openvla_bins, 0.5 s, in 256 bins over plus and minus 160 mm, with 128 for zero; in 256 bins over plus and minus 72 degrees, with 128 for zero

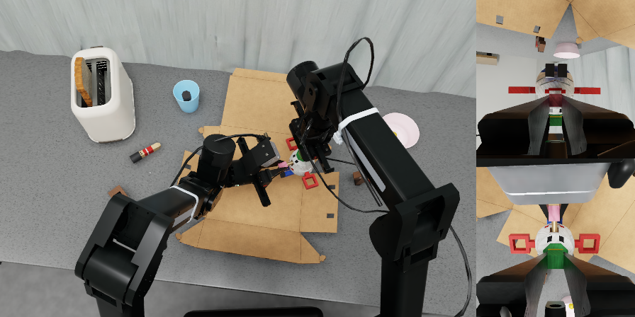R 145 -13 802, -2 44 90, -30 -86 41, 18. L 99 19 830, 88 -11 46, -33 -85 42, 13. Camera 956, 1 -40 -92

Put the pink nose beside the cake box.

128 128 128 128 128 128 0 101 136 126 128 128 128 0
